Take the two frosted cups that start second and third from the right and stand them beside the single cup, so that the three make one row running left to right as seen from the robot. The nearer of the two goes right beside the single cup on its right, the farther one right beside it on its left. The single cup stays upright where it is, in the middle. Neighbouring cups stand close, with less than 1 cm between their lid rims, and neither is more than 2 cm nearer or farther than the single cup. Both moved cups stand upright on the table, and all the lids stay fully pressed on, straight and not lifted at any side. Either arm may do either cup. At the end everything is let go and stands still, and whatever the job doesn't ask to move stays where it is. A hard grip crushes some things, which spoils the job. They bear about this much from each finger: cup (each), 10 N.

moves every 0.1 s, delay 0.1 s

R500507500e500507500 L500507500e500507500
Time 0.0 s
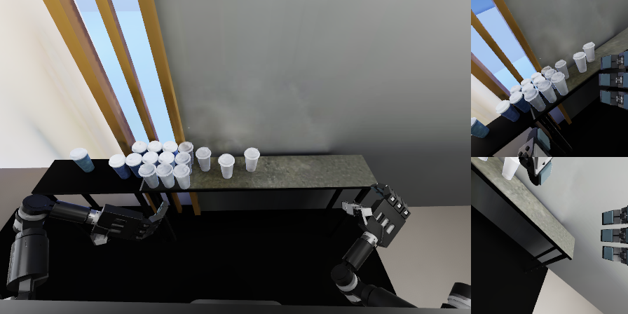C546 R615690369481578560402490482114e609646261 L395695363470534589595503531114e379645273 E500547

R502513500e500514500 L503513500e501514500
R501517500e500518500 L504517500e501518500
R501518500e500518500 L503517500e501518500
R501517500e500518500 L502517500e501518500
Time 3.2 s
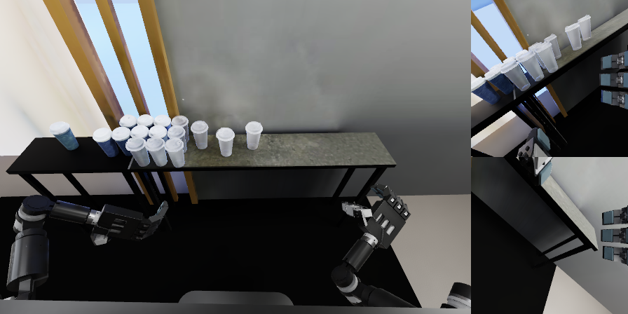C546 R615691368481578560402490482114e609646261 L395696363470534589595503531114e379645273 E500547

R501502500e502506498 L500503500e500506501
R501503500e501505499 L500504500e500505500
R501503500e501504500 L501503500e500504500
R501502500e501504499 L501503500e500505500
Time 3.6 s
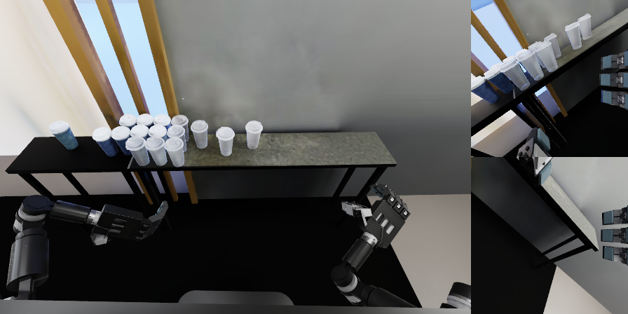C546 R615690368481578560402490482114e609646261 L395696363470534589595503531114e379645273 E500547

R501502500e502505498 L501503500e500505500
R501503500e501504499 L500503500e500504501
R501503500e501504500 L500503500e500504500
R501503500e501505499 L500503500e500505500
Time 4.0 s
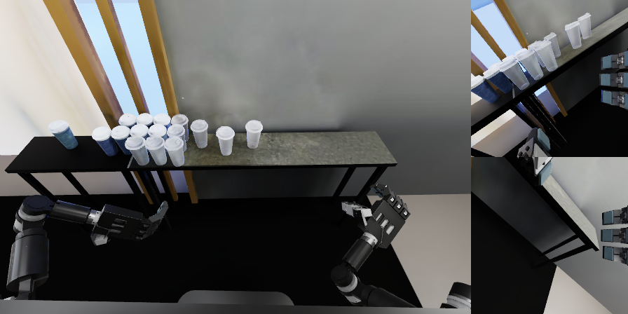C546 R615691368481578560402490482114e609646261 L395696363470534589595503531114e379645273 E500547

R501502500e502506498 L500503500e500506500
R501502500e501503499 L501502501e500503500
Re500501500 Le500501500
Re501501500 Le500501500
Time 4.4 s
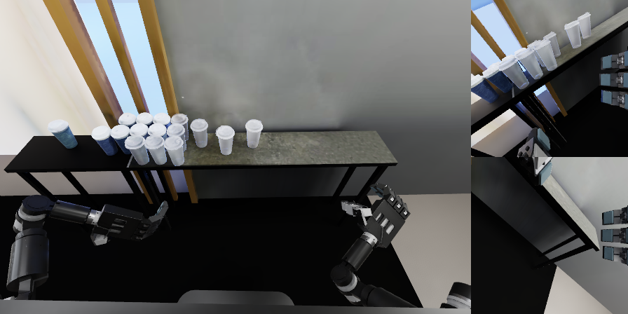C546 R615690368481578560402490482114e609645262 L395695363470534589595503531114e379645273 E500547

Re501501500 Le500501500
Re501501499 Le500501500
hold
hold
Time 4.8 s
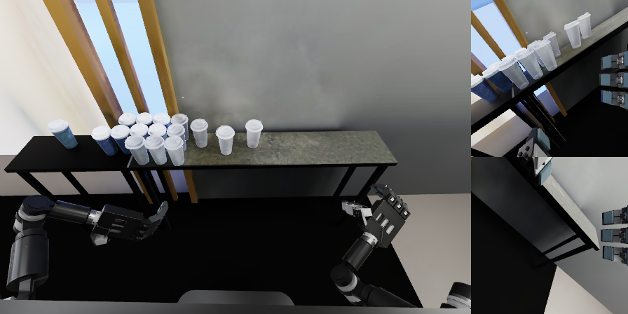C546 R615690368481578560402490482114e609645261 L395695363470534589595503531114e379645273 E500547

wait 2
R504496499499503500500
R509491498497506500500
R516482497495511501500
R523476495493515501500
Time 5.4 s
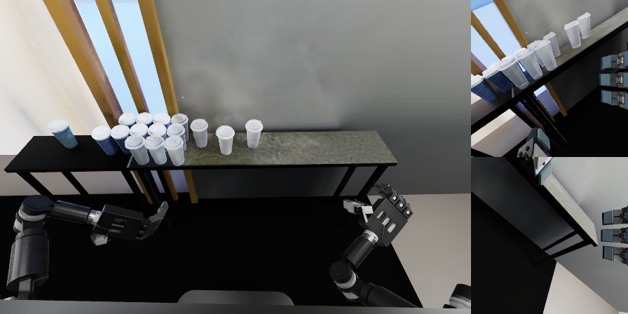C546 R617687368486580558401490490114e609645261 L395696363470534589595503531114e379645273 E500547

R528470494492518502500
R530467494491521502500
R528469495493519502495
R525472496494517502495
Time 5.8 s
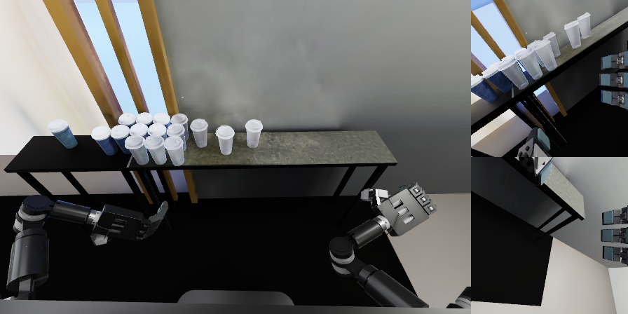C546 R630674364500588548402490519112e609645263 L395696363470534589595503531114e379645273 E500547

R517481497495513501500
R510487499497508501500
R505494500499503501500
hold
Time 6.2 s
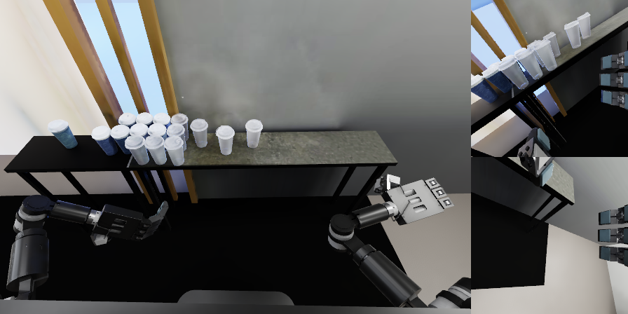C546 R637667363506591541407490536110e606644268 L395696363470534589595503531114e379645273 E500547

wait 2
B503503506
B506507511
B508510517
B510512519
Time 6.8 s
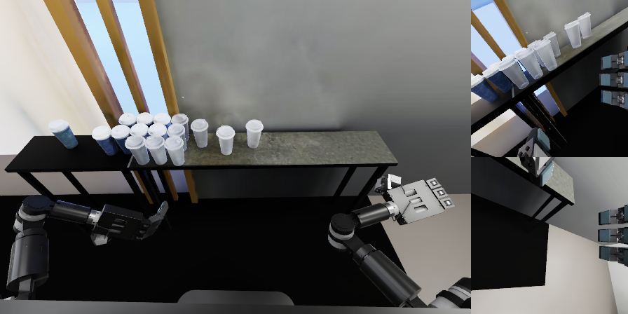C546 R637666363506591542407489536110e606644269 L395696363470534589595503531114e379645273 E500547

B511513521
B511513522
B511513522
B511513523
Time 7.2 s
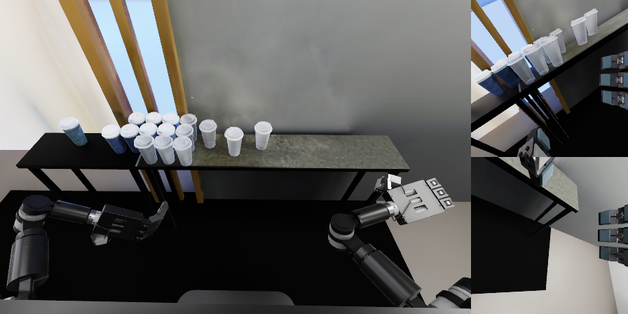C546 R637666363506591542407489536110e606644268 L395696363470534589595503531114e379645273 E500547

B511513523
B511513522
B511513522
B511513522
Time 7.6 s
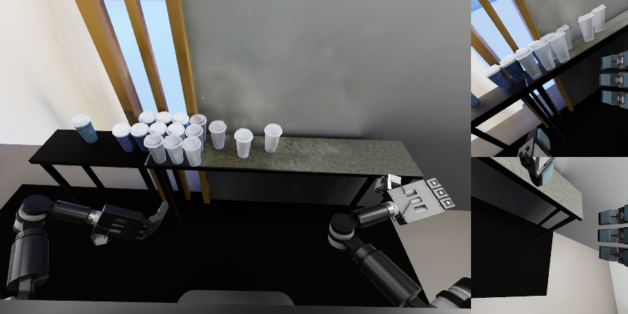C546 R637666363506591542407489536110e606644268 L395696363470534589595503531114e379645273 E500547

B511513523
B511513523
B511513523
B511513523
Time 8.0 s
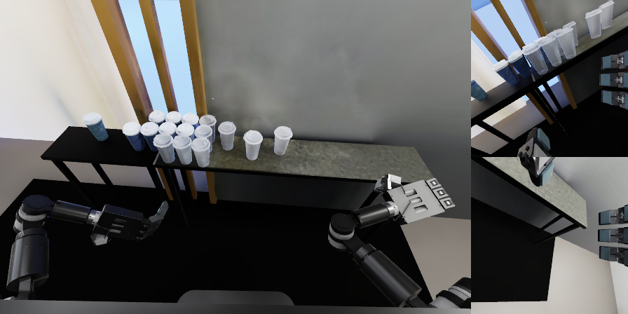C546 R637666363506591542407489536110e606644268 L395696363470534589595503531114e379645273 E500547

B511513522
B512513522
B512513522
B512513522
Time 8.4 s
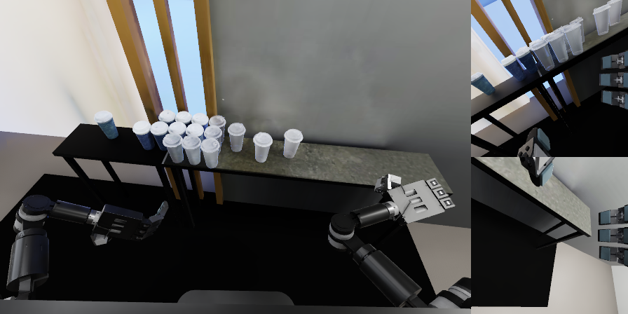C546 R637666363506591542407489536110e606644268 L395696363470534589595503531114e379645273 E500547

B511513523
B511513523
B511513523
B511512523
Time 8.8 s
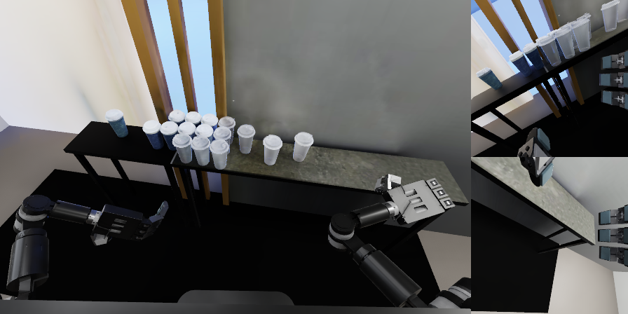C546 R637666363506591542407489536110e606644268 L395696363470534589595503531114e379645273 E500547

B511512522
B511512522
B511513522
B512513522
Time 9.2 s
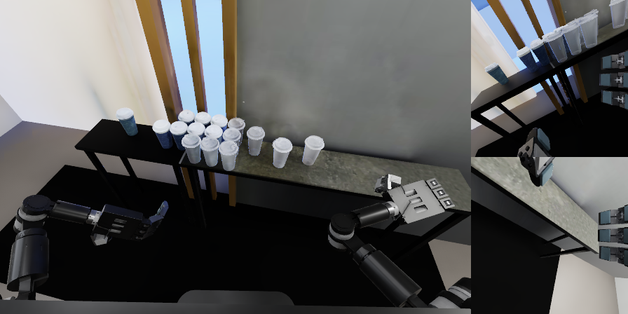C546 R637666363506591542407489536110e606644268 L395696363470534589595503531114e379645273 E500547

B512513523
B512513523
B511513523
B511513523
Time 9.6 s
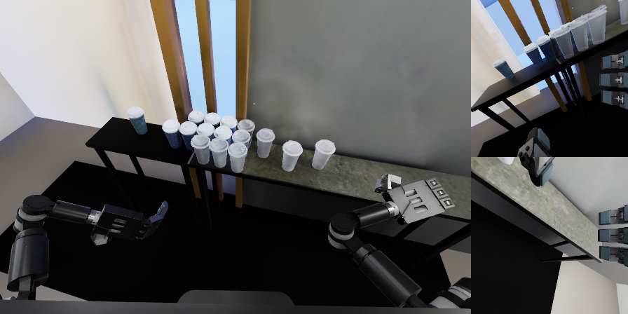C546 R637666363506591542407489536110e606644268 L395696363470534589595503531114e379645273 E500547

B511513522
B511513522
B512513523
B512513523
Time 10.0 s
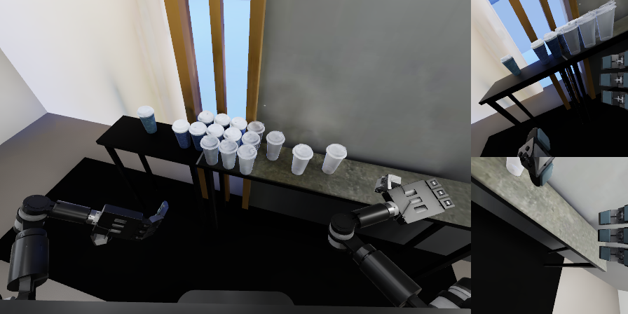C546 R637666363506591542407489536110e606644268 L395696363470534589595503531114e379645273 E500547

B512513523
B511512523
B511512522
B511512522
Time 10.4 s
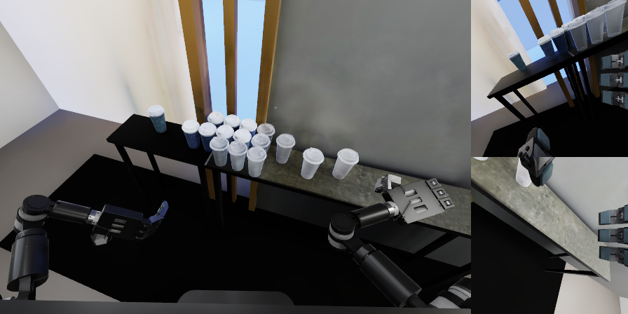C546 R637666363506591542407489536110e606644268 L395696363470534589595503531114e379645273 E500547

B511513522
B512513522
B512513523
B512513523
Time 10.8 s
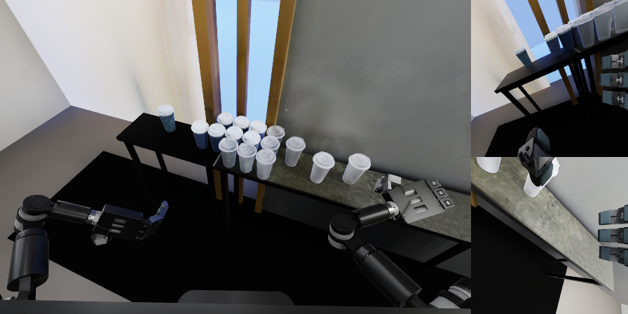C546 R637666363506591542407489536110e606644268 L395696363470534589595503531114e379645273 E500547

B512513523
B512513523
B511512522
B511512522
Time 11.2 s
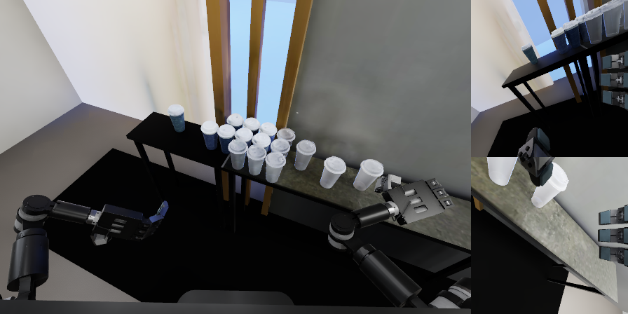C546 R637666363506591542407489536110e606644268 L395696363470534589595503531114e379645273 E500547

B511512522
B512512522
B512513523
B512513523
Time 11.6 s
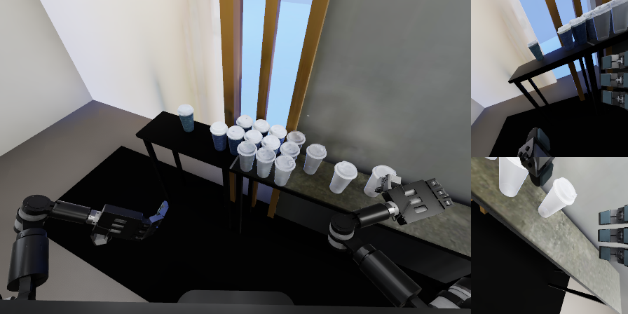C546 R637666363506591542407489536110e606644268 L395696363470534589595503531114e379645273 E500547

B512513523
B512513522
B512512522
B511512522
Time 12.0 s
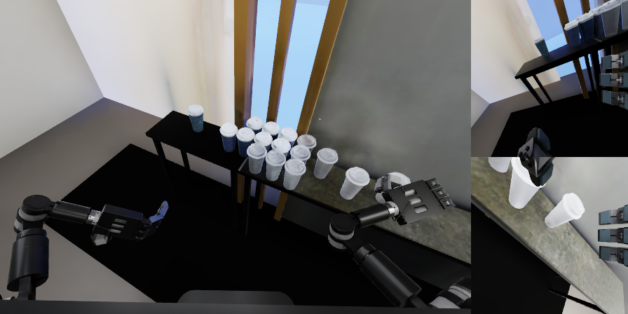C546 R637666363506591542407489536110e606644268 L395696363470534589595503531114e379645273 E500547

B511512522
B511513523
B512513523
B512513523
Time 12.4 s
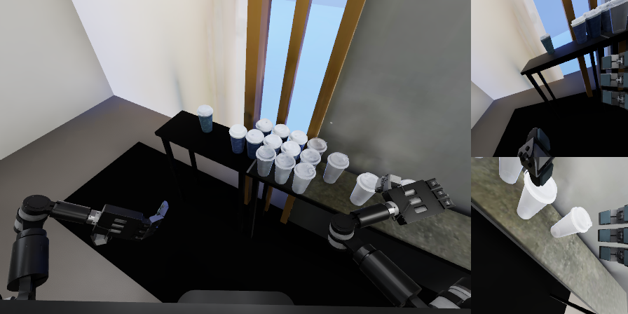C546 R637666363506591542407489536110e606644268 L395696363470534589595503531114e379645273 E500547

B509509517
B506506511
B504503506
hold
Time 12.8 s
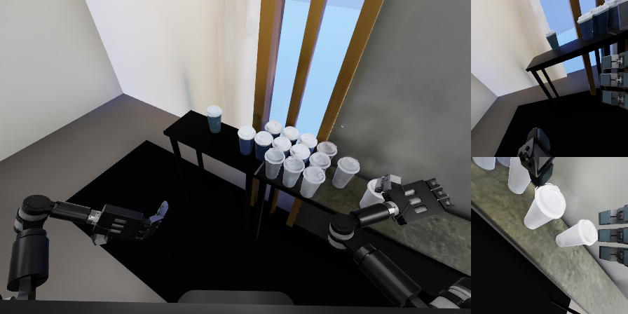C546 R637666363506591542407489536110e606644268 L395696363470534589595503531114e379645273 E500547

hold
hold
hold
E328500
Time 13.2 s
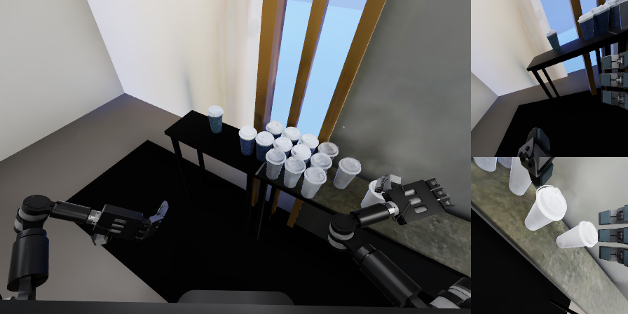C546 R637666363506591542407489536110e606644268 L395696363470534589595503531114e379645273 E496547

E328500
E375500
E445500
E488500
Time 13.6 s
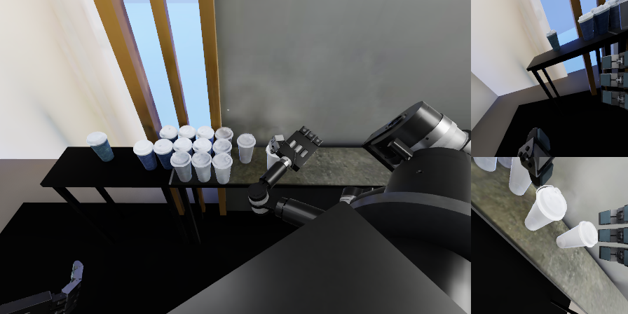C546 R545666420482591538403489480110e571644324 L343696288427534559563503578114e378645203 E468547

hold
hold
R497506503
R494511506
R491522511
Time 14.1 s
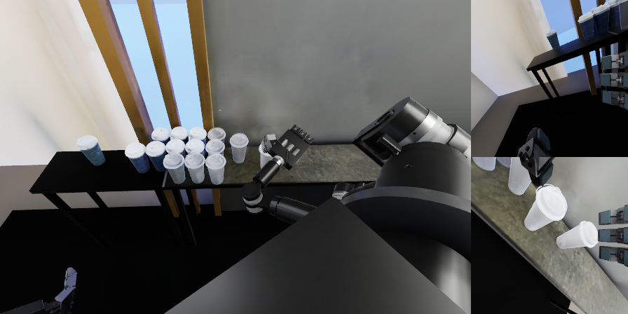C546 R541668422481591538403490478110e568644326 L341696284425534557561503579114e379645201 E466547

R487531515
R490532514
R494530512
R497521510
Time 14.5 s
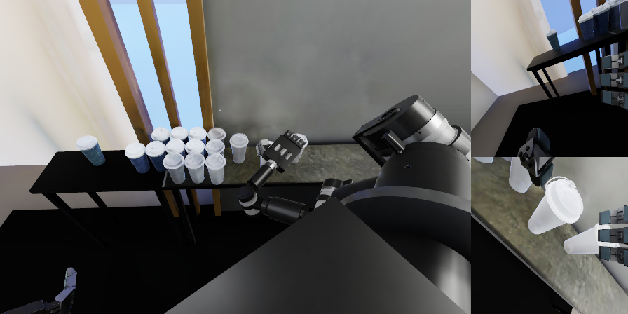C546 R537680428481590538403489477110e560643329 L341696284425534557561503579114e379645201 E466547

R497512509
R498508509
R498506509
R498503505
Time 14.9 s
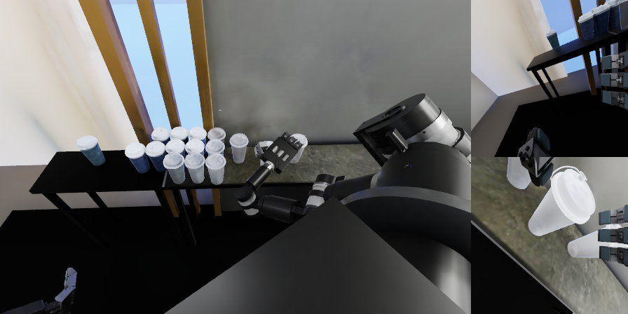C546 R536686432482591538403490478110e555641332 L341696284425534557561503579114e379645201 E466547

hold
hold
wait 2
R500501500500500499495
R500501500500500499495
